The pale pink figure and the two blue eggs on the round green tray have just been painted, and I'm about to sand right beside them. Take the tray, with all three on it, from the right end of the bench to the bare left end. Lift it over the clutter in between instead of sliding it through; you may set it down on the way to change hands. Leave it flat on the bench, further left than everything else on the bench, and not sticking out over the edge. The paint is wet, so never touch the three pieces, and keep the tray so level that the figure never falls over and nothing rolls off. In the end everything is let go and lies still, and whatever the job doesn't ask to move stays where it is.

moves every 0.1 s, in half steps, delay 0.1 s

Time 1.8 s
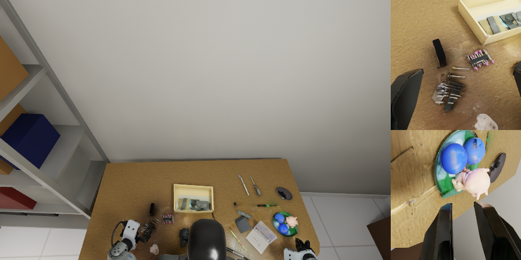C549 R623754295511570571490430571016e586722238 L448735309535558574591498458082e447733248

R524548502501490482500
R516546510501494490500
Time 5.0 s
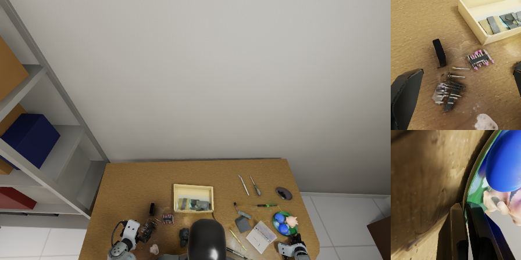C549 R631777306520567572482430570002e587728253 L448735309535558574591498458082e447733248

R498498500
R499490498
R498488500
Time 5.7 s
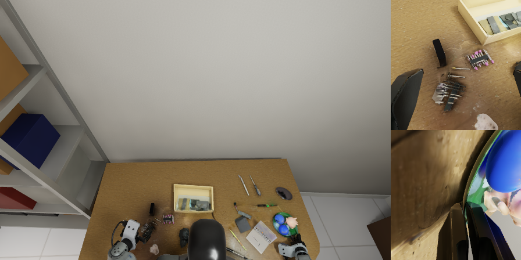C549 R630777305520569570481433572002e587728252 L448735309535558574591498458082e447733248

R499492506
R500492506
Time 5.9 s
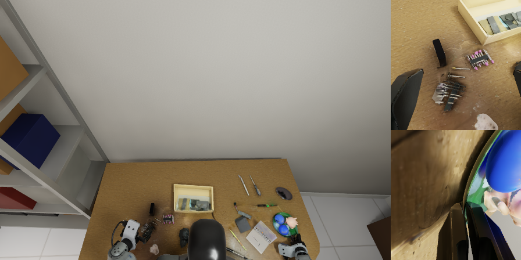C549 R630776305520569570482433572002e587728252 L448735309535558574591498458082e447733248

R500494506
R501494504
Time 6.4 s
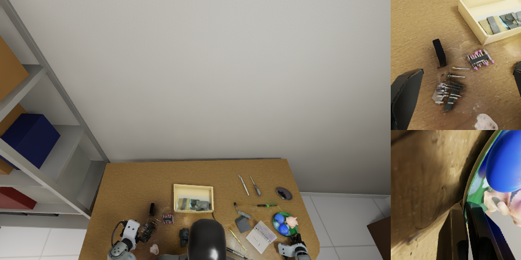C549 R630776306520568571482432571002e587728252 L448735309535558574591498458082e447733248

hold
hold
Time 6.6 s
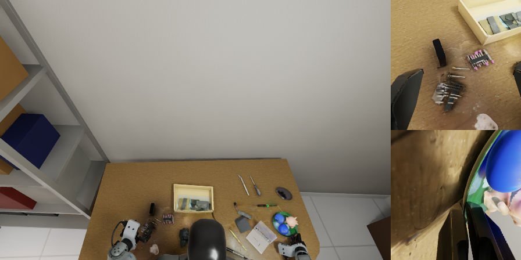C549 R630776306520568571482432571002e587728252 L448735309535558574591498458082e447733248

R502490500498500501498
R500482500
R498458500497500503498
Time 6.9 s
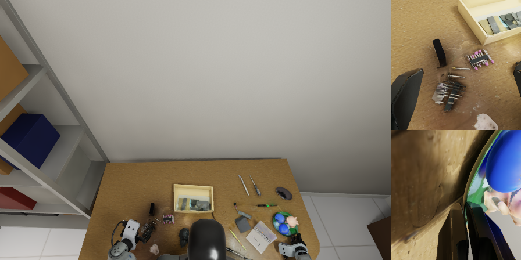C549 R630774306519569570482432571002e587727251 L448735309535558574591498458082e447733248

R496442501
R491422504497498503498 L507500504503506503500e497488487
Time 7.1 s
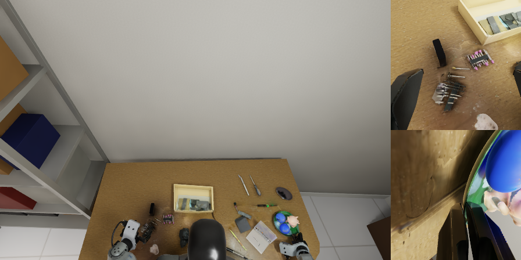C549 R630769305519570569483433572002e588727250 L448735309535558574591498458082e447733247

R488410507497496503498 L513498507504510507500e498488485
R476410513500494502498 L524496512508518508495
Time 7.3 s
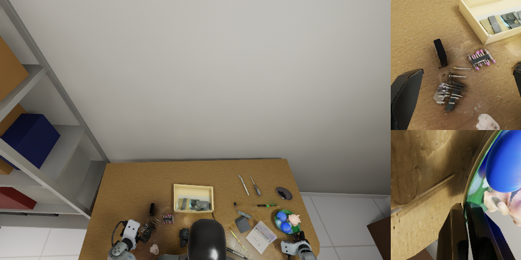C549 R630763306518571568483434573002e588726249 L449735309536558573590499456082e447732246

R470418513502492500498 L524492518511520513495
R456442518502490500498 L530496520513526516493
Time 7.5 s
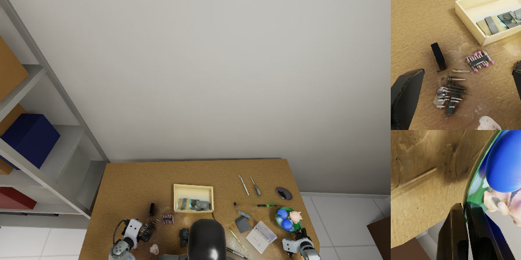C549 R627756307516571569481434573002e588725249 L451735311538557573587504452078e447732246

R452462519502490500498 L532496520512528517495e495490497
R445482523502490500498 L534496521514528518494e491486496
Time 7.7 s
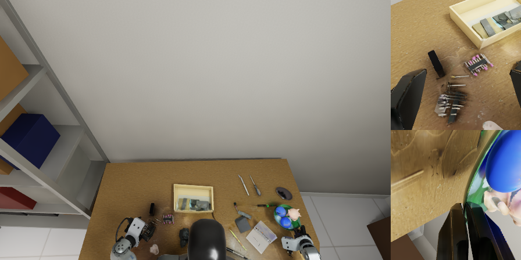C549 R622751309514570570478433571002e587727248 L454734313541556572582512444073e446731246

R444492525500490502498 L538496520512530517500
R440500526498488501498 L538494522515530516494
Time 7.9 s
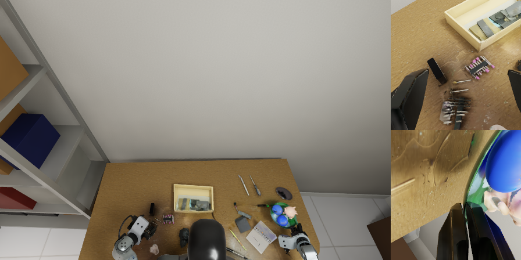C549 R618751312512570570476433571002e586728249 L457734314545555570576518438069e445731246

R440502526500488502498 L536494521514530518495
R438504524500488502498 L533496523514528518493
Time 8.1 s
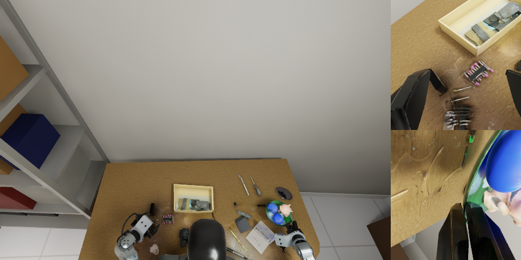C549 R614751313510570571474433570002e585730249 L460734316548554569571522433066e445731247

R438502526500488500498 L530496522514526520500
R438502526498486500498 L530498522514526520494
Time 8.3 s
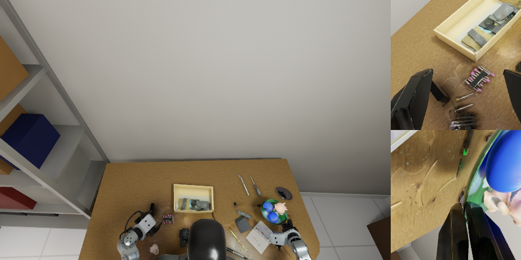C549 R609750315507570571472433569002e584731249 L463733318551554567563529428062e444730249

R438504526498486501498e489512503 L530498522514526518500
R438504526498488501498 L531498524514526518494e481482518
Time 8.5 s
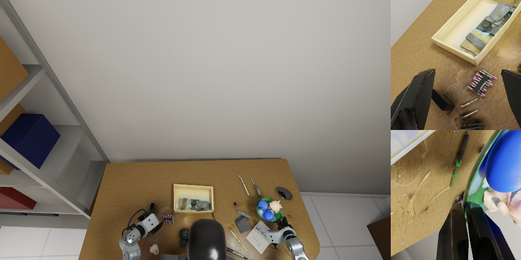C549 R603750318504570571468433567002e583733250 L466733320554555564554537424057e443730251

R436506525500488502498 L531496524514526518500e481480520
R435506527500488502498 L531496522512528517494
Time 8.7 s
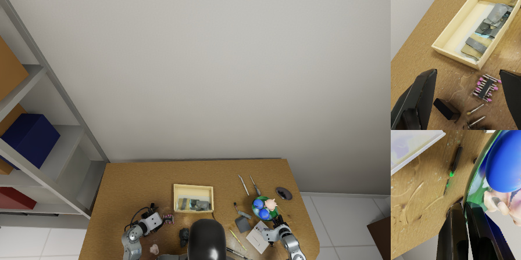C549 R597750321501570572466433566002e581734251 L469733322556555562545542421054e441728253

R438506526498488501498 L532496520513528516500
R438506526498488501498 L530496522514526518494
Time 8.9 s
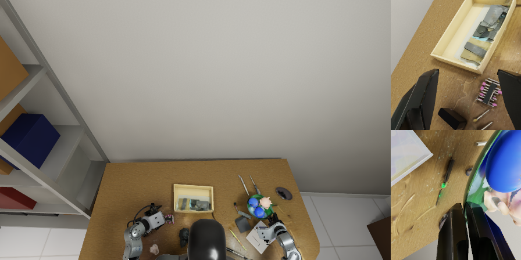C549 R593750323499570572464433565002e581735252 L471733323558556559538546420051e440727255

R438508524498488500498 L530498522514526520495
R438508526498488500498 L530498522514526520493
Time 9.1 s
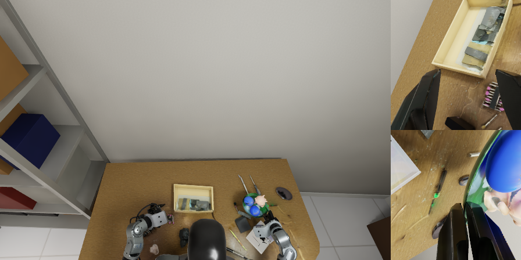C549 R588750325496569572462432563002e579736254 L474732325560556557529551419047e439726257

R438508526496488499498 L530498522514526518500
R438508526496488499498e496506517 L530498522514526518494
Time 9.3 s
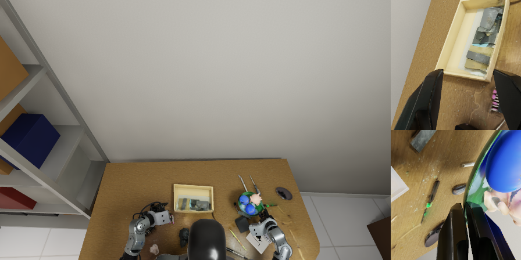C549 R582750328493570571459433562002e578738256 L478732327562558553517556419042e437724261

R438508526496488499498e498504516 L529498524514526518500
R436508525498488500498 L529498524514526518494
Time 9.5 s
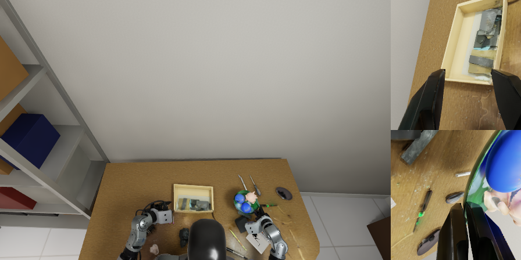C549 R579750329492571570457434561002e578738257 L480732328563559551510559420039e437723264

R433504529500488502498 L529498524514526518500
R435506527498488501498 L530498522514526518494
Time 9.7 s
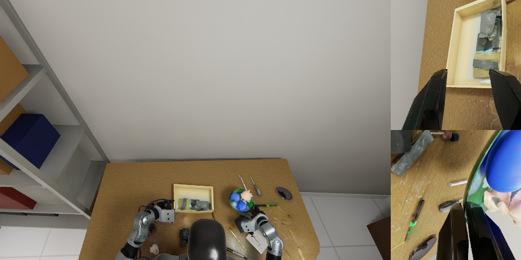C549 R573750332488570571455433559002e577739259 L482732330564560548500563422036e436721268

R436506525498488500498 L530498522514526518495
R436508525498488500498e493504527 L530498522514526518493
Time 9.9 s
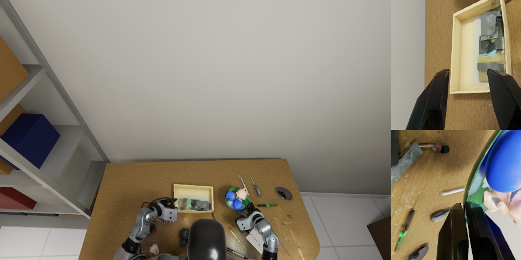C549 R568750334486570570453433558002e576739262 L485731332565561546490566425032e436719271

R434506525498488500498e495500528 L530498522514526518500
R433504529498486500498 L530500522512526517494
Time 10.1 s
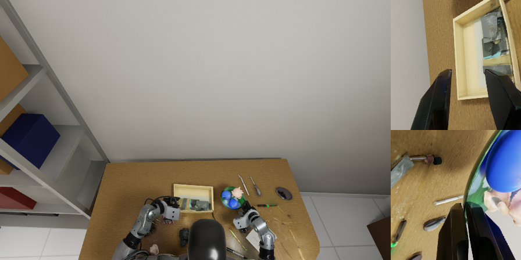C549 R562751337483571569450434556002e576739265 L489731334565563542479569431027e436717276

R431502530500486500498 L529504524512526519500
R434506527498488500498 L529508524512526519494
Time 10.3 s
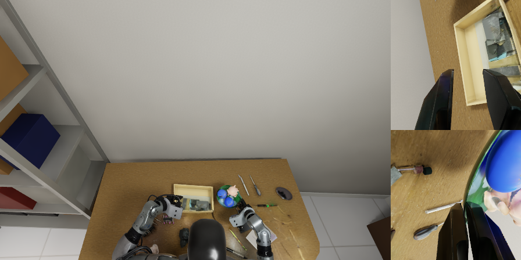C549 R556750339480570569448433553002e575740268 L492730336566564539470570436023e437716281

R436510525498488500498 L528512521511526521500
R435508527498488500498 L530518522512526519494
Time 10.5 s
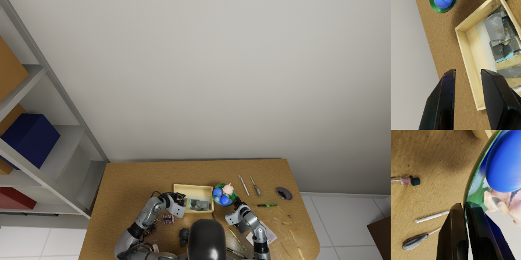C549 R553750341478570568447433552002e573740271 L494731338565566537463571440020e438716284

R434506527499488498498e486496540 L531522524512524519500
R433504529499488498498e488492540 L528530521509516515500
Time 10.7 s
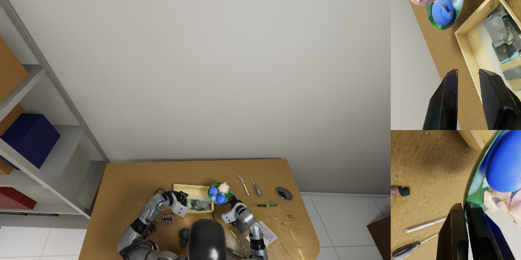C549 R546751344476570567445433550002e572740275 L498733340565568533453570447017e441717289

R432504526499486498498 L522532520506510510500
R434504527500488502498 L515530516503504505500
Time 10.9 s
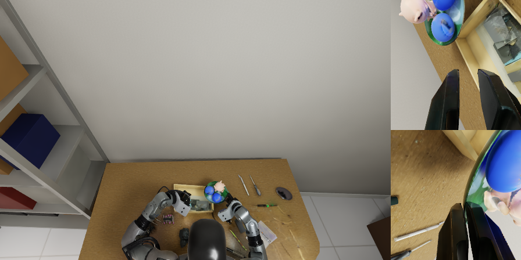C549 R541751346473571566443434548002e570739278 L500737341564570531450569448017e442719291

R438504524500488500498 L515524516
R450502520500490500498 L511516513
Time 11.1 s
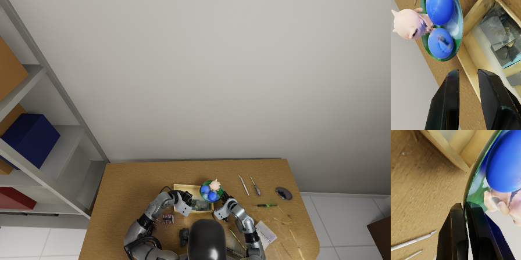C549 R538751348472571565442434547002e569739280 L501740341564571531449569448017e443720292

R456500518500492498498 L509508513506498500500
R466500512500494498498 L503500511506498500500
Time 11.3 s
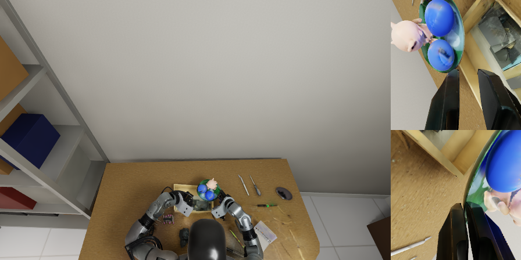C549 R535751349470571564441434546002e568739282 L502741342564571531449569448017e444721292

R473498510 L502494509
R480496507 L500490508
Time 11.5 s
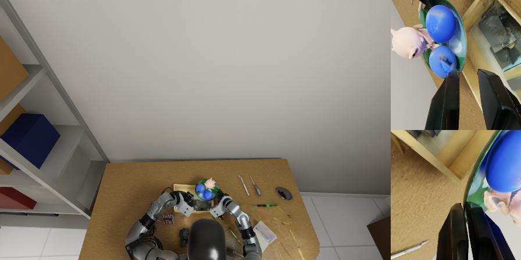C549 R534752349470572563440435546002e567738283 L502742342563571532449569448017e444721292

R484494506e502494509 L500490506
R486494505e502494507 L500488506
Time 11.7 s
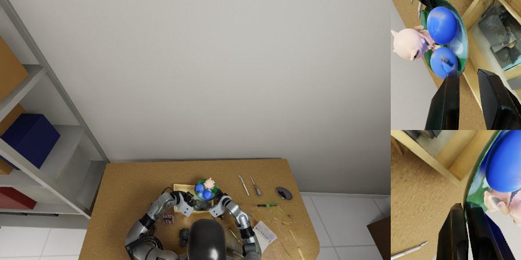C549 R534752350471572563440435546002e567738284 L502742342563571532449569448017e444722292

R487494503 L500488506
R481492501503496503498 L500490506
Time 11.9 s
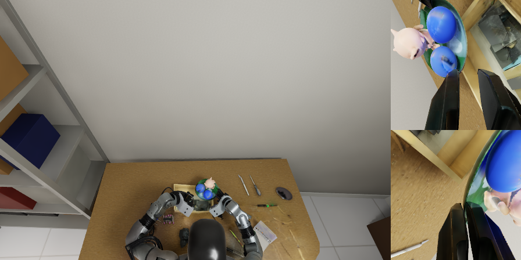C549 R533752350471572563440435546002e567738284 L502742342563570532449569448017e444721292

R483492502 L501490504
R489494501 L501492504
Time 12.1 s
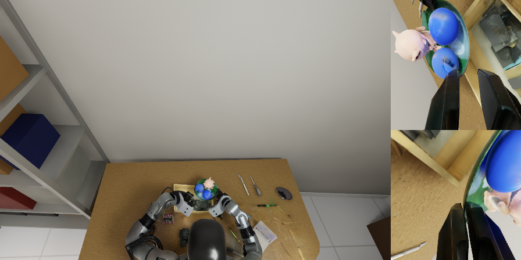C549 R532752350470571563440434545002e567738284 L502741343563570533450570449017e444721292

R496496501 L501494502
R498496501
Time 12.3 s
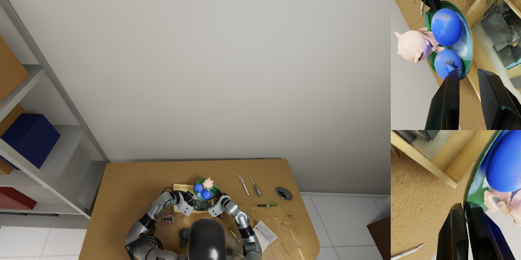C549 R532752350470571563440434545002e567738284 L502741343564570533450570449017e444721292

R498496501
hold
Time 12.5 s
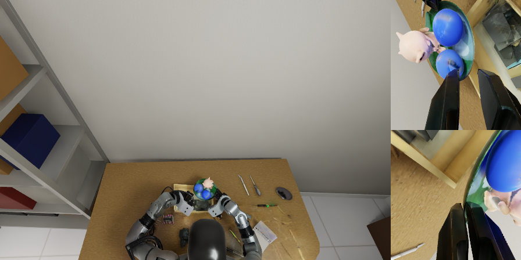C549 R532751350470571564440434545002e567738284 L502741343564570533450570449017e444721292

hold
hold
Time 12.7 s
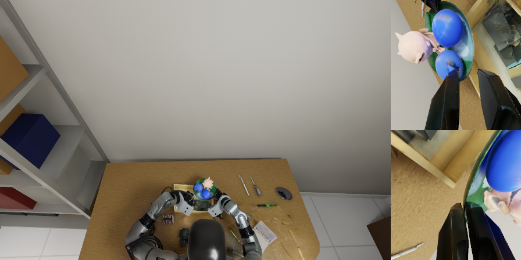C549 R531751350470571564440434545002e567738284 L502741343564570534450570449017e444722292

L508516502501498502500
L517532504503496503500
L525544508503496503500
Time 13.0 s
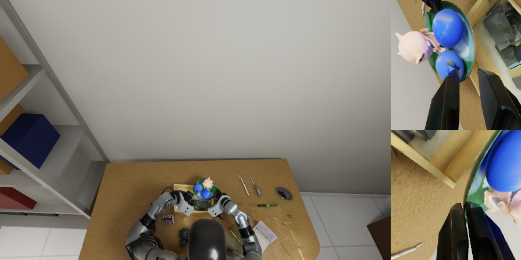C549 R531751350470571564440434545002e567738284 L504743344563569535450571450017e445723293

L523548508503496505500
L520544509
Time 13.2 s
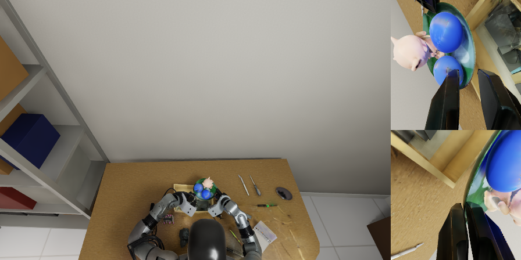C549 R531751350470571564440434545002e567738284 L507746344562569537450571451017e447725293

L518538511
L516532510
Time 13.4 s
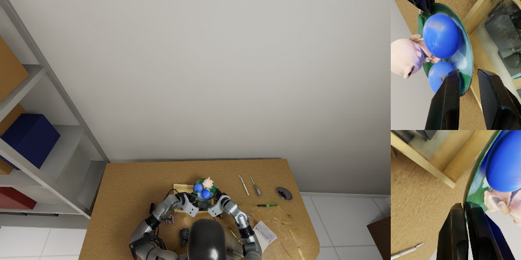C549 R531751350470571564440434545002e567738284 L508749345562569537450571450017e448726294

L516526510
L509518506500500502484
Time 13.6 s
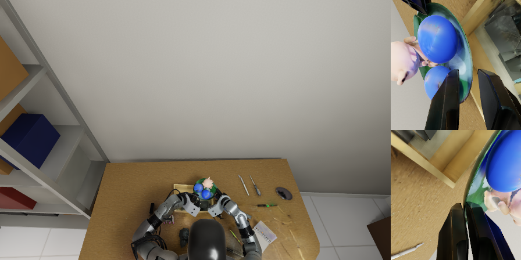C549 R531751350470571564440434545002e567738284 L509751346562569537450571450016e450727295

L504512501500500502484
L502506500
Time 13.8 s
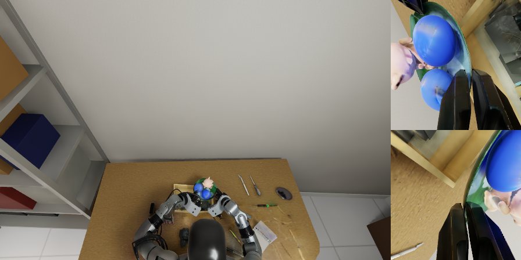C549 R532751350470571564440434545002e567738284 L510751347561570537450571450003e450728295

L502504499
L500504498
